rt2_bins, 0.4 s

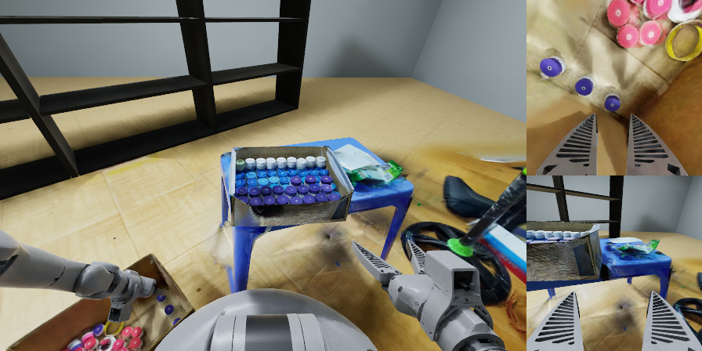R 334 -275 535, 93 -4 -37, -2 -100 4, 118. L 438 420 86, 34 -6 -94, 17 98 0, 53. Base. Camera 42 22 970, 79 -3 -61, -2 -100 2

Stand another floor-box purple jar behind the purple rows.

0 128 128 128 128 128 128 3 132 128 111 128 127 128 139 128 128 128
